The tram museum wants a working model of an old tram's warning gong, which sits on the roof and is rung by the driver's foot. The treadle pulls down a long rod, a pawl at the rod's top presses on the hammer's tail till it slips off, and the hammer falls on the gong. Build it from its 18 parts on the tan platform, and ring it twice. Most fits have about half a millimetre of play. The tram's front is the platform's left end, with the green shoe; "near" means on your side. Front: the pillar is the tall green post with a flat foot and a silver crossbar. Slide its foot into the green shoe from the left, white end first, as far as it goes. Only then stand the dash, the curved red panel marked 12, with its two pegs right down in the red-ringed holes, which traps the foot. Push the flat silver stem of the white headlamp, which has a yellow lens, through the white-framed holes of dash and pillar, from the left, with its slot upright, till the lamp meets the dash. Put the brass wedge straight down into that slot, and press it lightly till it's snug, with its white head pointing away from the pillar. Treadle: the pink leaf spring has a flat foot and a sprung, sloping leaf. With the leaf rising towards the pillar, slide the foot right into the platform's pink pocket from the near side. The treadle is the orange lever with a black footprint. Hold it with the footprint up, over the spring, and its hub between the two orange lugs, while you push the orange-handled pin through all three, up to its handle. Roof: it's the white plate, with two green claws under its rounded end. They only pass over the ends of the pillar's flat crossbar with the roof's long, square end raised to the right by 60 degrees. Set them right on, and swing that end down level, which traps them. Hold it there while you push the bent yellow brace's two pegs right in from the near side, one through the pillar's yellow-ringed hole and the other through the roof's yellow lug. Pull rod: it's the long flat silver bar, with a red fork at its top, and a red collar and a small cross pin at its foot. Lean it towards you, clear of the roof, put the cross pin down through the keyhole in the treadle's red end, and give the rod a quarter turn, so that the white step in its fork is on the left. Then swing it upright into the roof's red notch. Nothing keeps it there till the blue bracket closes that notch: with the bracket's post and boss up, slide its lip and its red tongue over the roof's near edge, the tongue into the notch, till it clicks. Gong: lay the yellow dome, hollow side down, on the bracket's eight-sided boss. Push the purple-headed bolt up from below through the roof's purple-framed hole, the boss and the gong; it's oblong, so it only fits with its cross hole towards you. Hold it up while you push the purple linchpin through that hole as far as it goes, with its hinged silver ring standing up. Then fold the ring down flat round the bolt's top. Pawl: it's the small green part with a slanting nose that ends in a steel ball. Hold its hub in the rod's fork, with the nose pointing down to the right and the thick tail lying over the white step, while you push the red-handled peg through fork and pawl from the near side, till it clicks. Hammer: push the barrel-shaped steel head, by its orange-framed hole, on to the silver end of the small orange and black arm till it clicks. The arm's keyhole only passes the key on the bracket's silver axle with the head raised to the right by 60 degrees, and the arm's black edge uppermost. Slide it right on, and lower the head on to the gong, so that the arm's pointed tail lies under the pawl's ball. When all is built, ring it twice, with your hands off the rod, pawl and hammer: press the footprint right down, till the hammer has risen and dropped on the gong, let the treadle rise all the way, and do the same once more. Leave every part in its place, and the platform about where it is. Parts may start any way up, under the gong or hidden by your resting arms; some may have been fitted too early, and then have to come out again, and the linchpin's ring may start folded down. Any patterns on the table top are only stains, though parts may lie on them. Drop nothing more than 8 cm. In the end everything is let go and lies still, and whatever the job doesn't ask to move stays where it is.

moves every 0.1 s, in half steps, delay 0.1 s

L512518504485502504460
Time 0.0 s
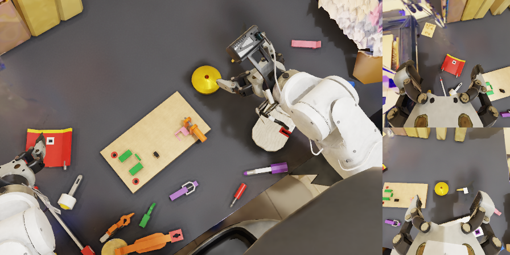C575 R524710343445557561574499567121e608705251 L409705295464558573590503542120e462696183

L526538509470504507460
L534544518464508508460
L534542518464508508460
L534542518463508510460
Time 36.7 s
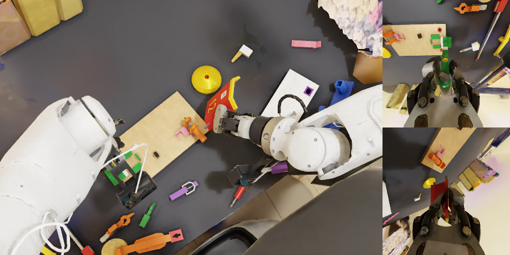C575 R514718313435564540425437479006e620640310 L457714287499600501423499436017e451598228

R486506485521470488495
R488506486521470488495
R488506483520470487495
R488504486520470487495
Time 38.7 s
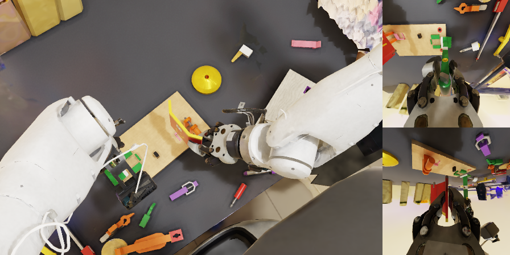C575 R501722300431570519473499404006e592619315 L457714287499600501423499436017e451598228

hold
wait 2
L500506500
L499512502
L500514500
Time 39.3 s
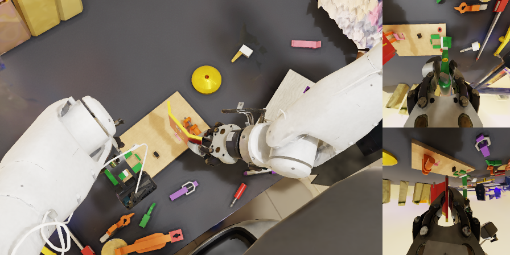C575 R501722300432570519473499404006e591619315 L457715287499600501423500436017e451598229

L503512502
L504512505
L507508508
L510504507
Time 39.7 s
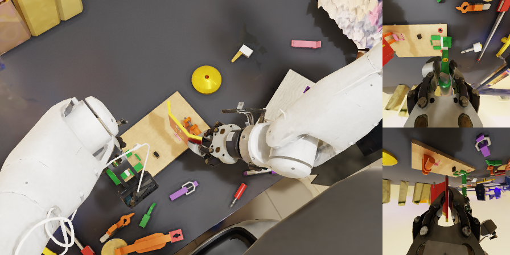C575 R501722300432570519473499404006e591619315 L458717288499600501423499436017e451600230

L508500506
L505500504
L500500500
hold
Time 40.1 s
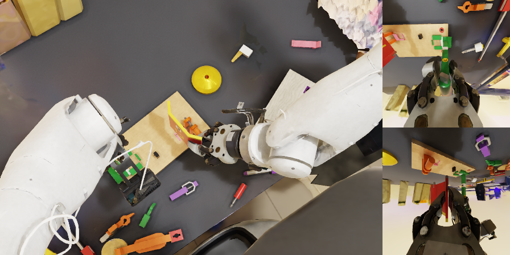C575 R501722300432570519473499404006e591619315 L459717289499600501423499436017e452600230

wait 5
L500500500500500500514
L500500500499500502512
L500500500499500502510
hold
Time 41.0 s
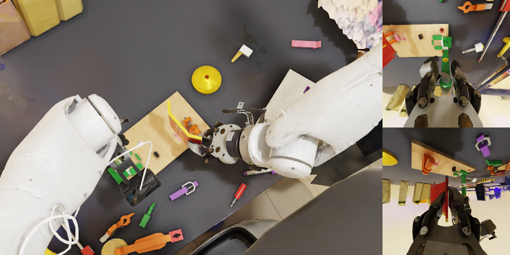C575 R501722300432570519473499404006e591619315 L459717289499600500423499436028e452600230

hold
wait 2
L500476500
L500452500
L499438502
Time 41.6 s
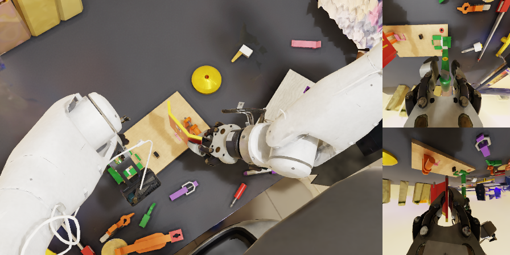C575 R501722300432570519473499404006e591619315 L459712289498600500423498436028e453598229

L500438503
L502438501
L502436501
L502462501
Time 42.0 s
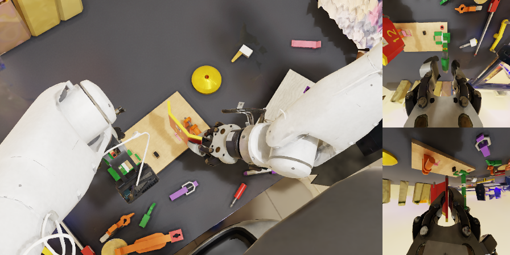C575 R501722300432570519473499404006e591619315 L459702289498600500423498436028e454592226

L500486503
L505470494498500486471
L507442488495502474471
L482464474500500473483
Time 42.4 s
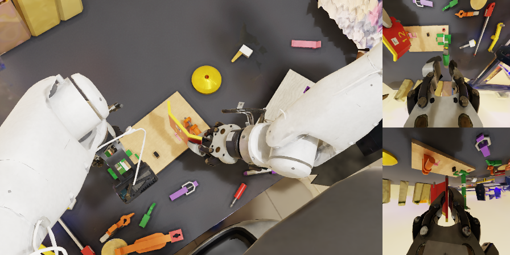C575 R501722300432570519473499404006e591619315 L461693287508600497423505437000e452589222

L466504455504498478500
L474518458500496487500
L485536474502496484500
L487556480506496479500e447546480
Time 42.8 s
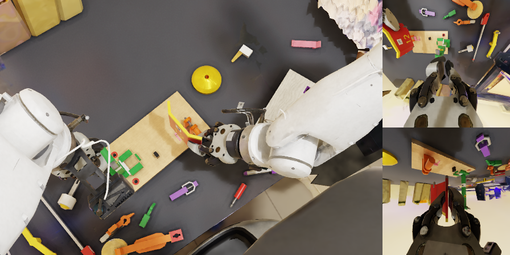C575 R501722300432570519473499404006e591619315 L456695282521598501424517437000e444590215

L484554478503494482500
L499556494504496481500
L504566508507496478500
L502572507506494479500
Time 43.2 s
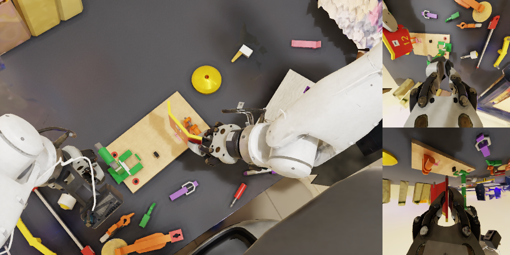C575 R501722300432570519473499404006e591619315 L454707280534594505430529435000e437600214

L501570508506494479500
L504572511505494476500
L501572508505494476500
L501572508507494478500
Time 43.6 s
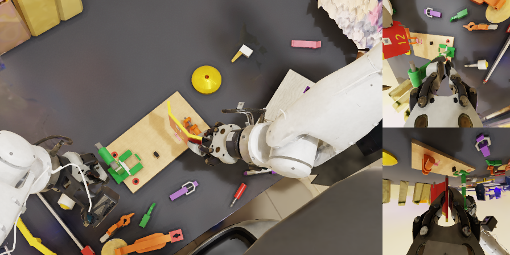C575 R501722300432570519473499404006e591619315 L455721282548587510437542435000e432614216

L501570508507492478500
L502566507506494479500
L500544503502496487500
L502536504503496490500
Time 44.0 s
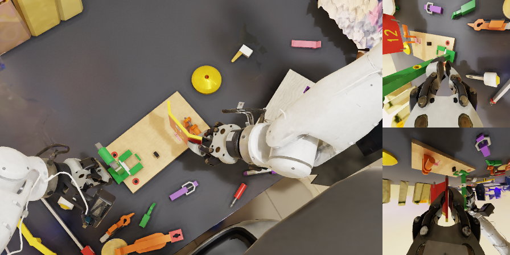C575 R501722300432570519473499404006e591619315 L455733283558580515446552434000e431627218

L504532508504498488500
L502534504503498490500
L502528507503498492500
L502522504502498494500
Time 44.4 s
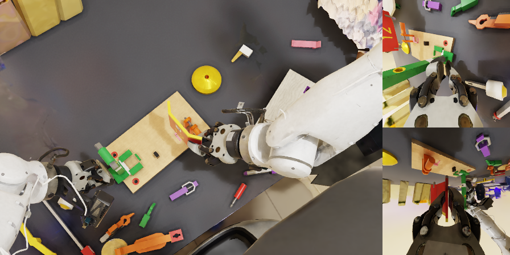C575 R501722300432570519473499404006e591619315 L455739284564575518450558435000e431635219

L503518502502498494500e501532496
L503516502502498494500e501530496
L502516504502498494500
L500516503501498496500
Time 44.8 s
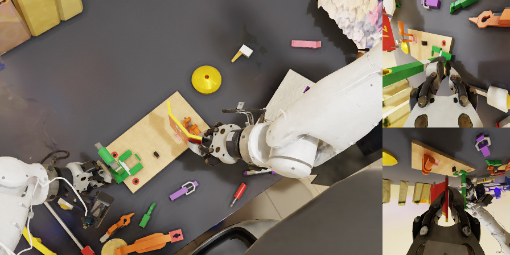C575 R501722300432570519473499404006e591619315 L455742285566572520453560435000e432641219

L502512504501498496500
L503506502
hold
hold
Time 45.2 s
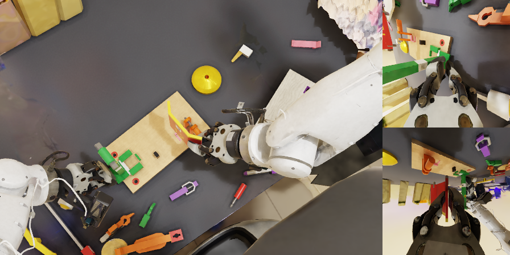C575 R501722300432570519473499404006e591619315 L455744285567571520454561435000e433643219

hold
L506500505
L510500510
L507500508
L507500508
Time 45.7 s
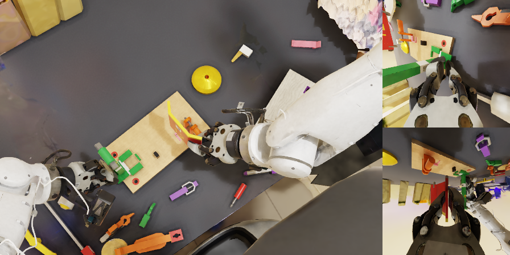C575 R501722300432570519473499404006e591619315 L457743286567571520455561435000e433644220

L508500509
L508500506
L508500506
L508500509
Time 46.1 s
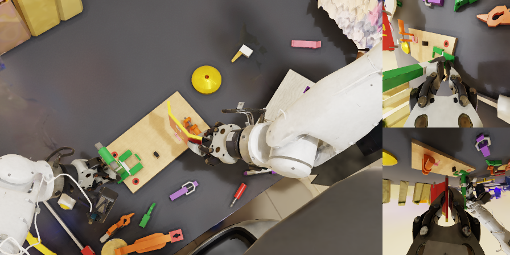C575 R501722300432570519473499404006e591619315 L458744287567571520455561435000e434644220

L510500507
L510500507
L508500509
L508500506
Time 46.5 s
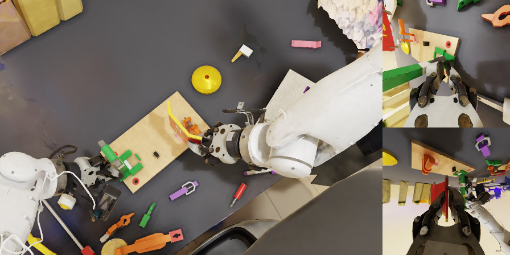C575 R501722300432570519473499404006e591619315 L460743289567571520455561435000e435644221

L507500508
L508500509
L508500509
L507500508
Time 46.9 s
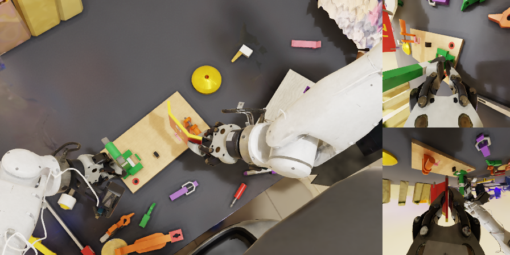C575 R501722300432570519473499404006e591619315 L461743290567571520455561435000e435644222

L508500509
L507500508
L510500507
L508500509
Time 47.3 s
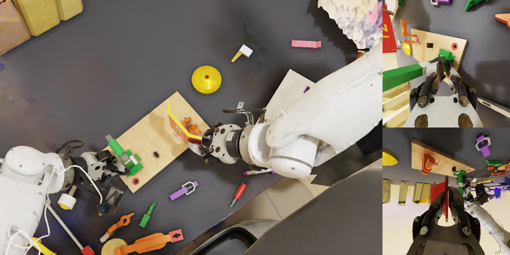C575 R501722300432570519473499404006e591619315 L463744291567571520455561435000e436645223

L510498507
L503500502
hold
hold
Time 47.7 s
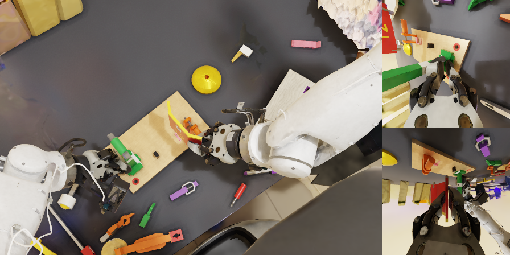C575 R501722300432570519473499404006e591619315 L464744292567571520455561435000e436644223

hold
L490496493
L478494486
L478494486
L470480487
L462464487
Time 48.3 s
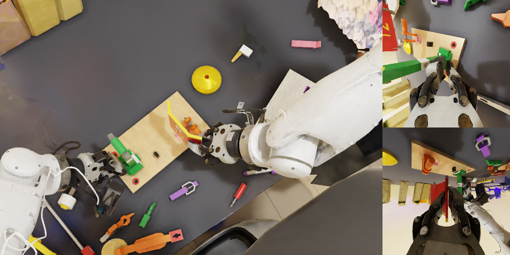C575 R501722300432570519473499404006e591619315 L461741290568571520455562435000e435643221

L468474493
L486492495
L499500494
L496500495
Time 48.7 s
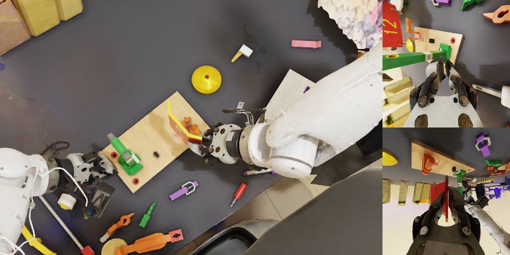C575 R501722300432570519473499404006e591619315 L457738289568571521455562436000e433641220

L495502496
L495502496
L497502498
hold
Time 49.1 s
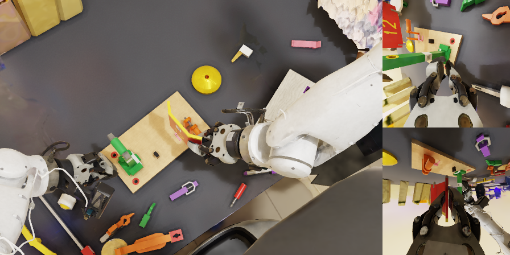C575 R501722300432570519473499404006e591619315 L457738289567571520455561435000e432640219

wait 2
L491492498496484495500
L484486495492468491500
L482480491490464490500
L488478493490466490500
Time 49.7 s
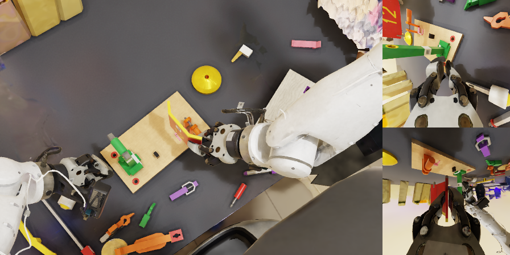C575 R501722300432570519473499404006e591619315 L453736288566570529470559425000e429638215

L486478495492464491500
L486478495492464491500
L488476493491464488500
L488476493491464488500
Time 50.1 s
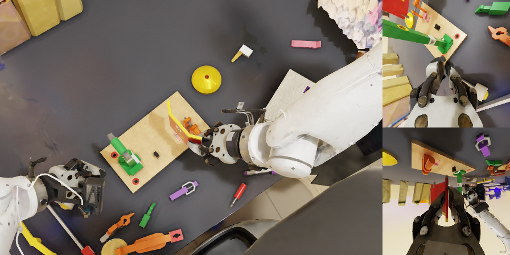C575 R501722300432570519473499404006e591619315 L449733287561568541495554416000e424634206

L486478492492464491500
L488478493492466491500
L489476494491466488500
L486478495490464490500e485496446
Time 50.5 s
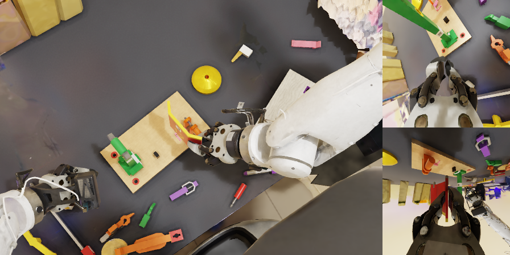C575 R501722300432570519473499404006e591619315 L446729285553568551521547415000e421631196

L485478494492464491500e488498443
L489476494493464490500
L488478493491464488500
L486476495492466491500
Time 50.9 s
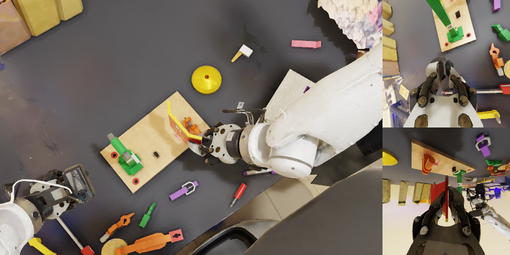C575 R501722300432570519473499404006e591619315 L442726283542569559547539421000e418629187

L486478495492466491500
L488476496493464490500
L486478495492464491500
L488478493492466491500
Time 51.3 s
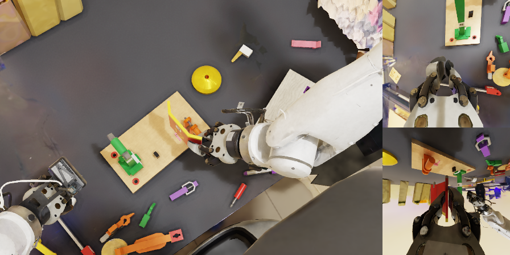C575 R501722300432570519473499404006e591619315 L437722282529572563569530434000e418628179

L486476495492466491500
L485476494492464491500
L486476495492464491500e501504468
L486478495492466491500e500506473
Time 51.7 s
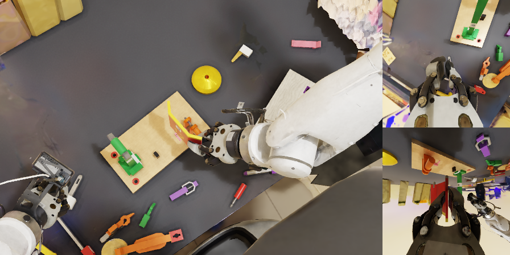C575 R501722300432570519473499404006e591619315 L433719280517575564586521453000e418627174

L486478495493464490500
L486480495492464491500
L486478495492466491500
L486476495492466491500
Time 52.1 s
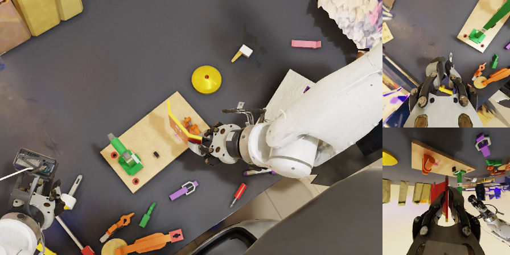C575 R501722300432570519473499404006e591619315 L430715278505579561596512476000e418627170

L485478494492464491500
L486478495492464491500
L485478496492466491500
L485476496492466491500
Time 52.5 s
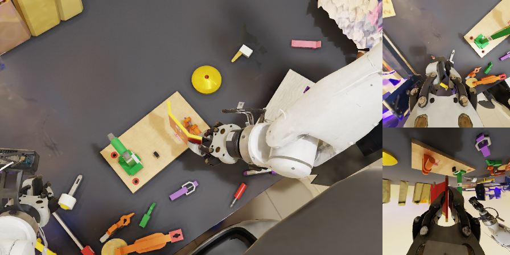C575 R501722300432570519473499404006e591619315 L425712276494583555600505503000e418625170

L485476496492466491500
L488478496492466491500
L494486501495480496500e499506504
L501492506e499510502
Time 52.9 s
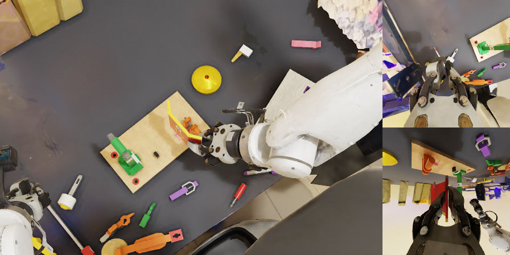C575 R501722300432570519473499404006e591619315 L422708275487587548597501525000e418625171

L503500502
hold
hold
hold
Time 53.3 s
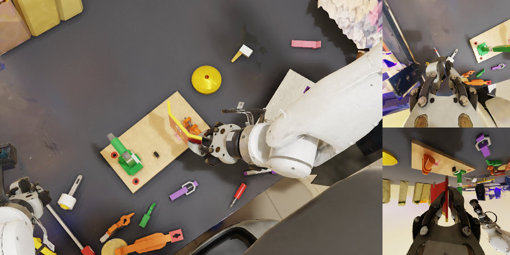C575 R501722300432570519473499404006e590617314 L423708275487587548597501525000e418626171

hold
R497492498500498500495e491484496
R488472496498494499495e472448484
R483448500498492499495e452402464
R483426520501494498495e444372441
R492416541506500499495e451366421
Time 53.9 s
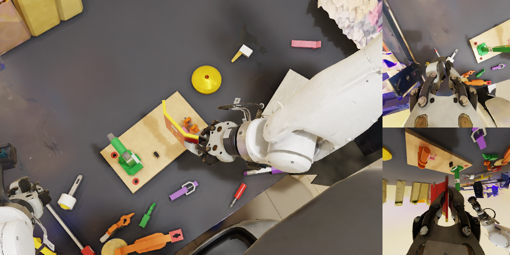C575 R499714300432572513476495403006e584604309 L423708275487587548597501525000e418626171

R496416555510506503495e465386416
R502440544509506502495e479426437
R502472521506502499495e493468470
R501494506
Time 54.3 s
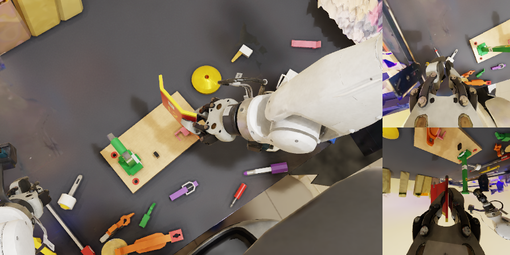C575 R498702308431570519473499404006e578588298 L423708275487587548597501525000e418626171

hold
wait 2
R484520485
R463538472
R458544463
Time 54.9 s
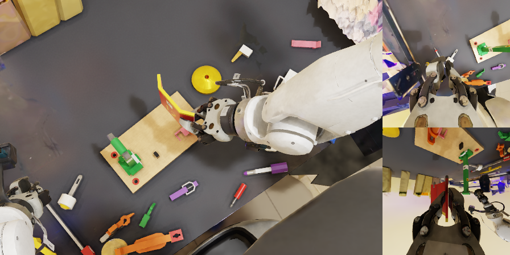C575 R495705306432570520472500404006e574590298 L423708275487587548597501525000e418626171

R458544463
R455546464
R456544465
R456544465
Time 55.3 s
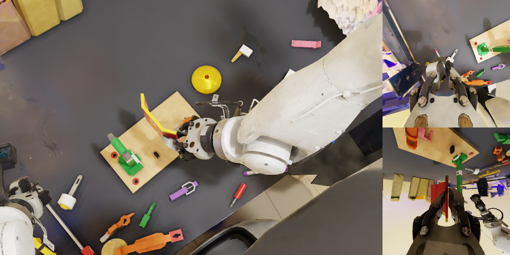C575 R487714299432571519473500404006e563599301 L423708275487587548597501525000e418626171

R455546464
R456544462
R458544463
R456544465
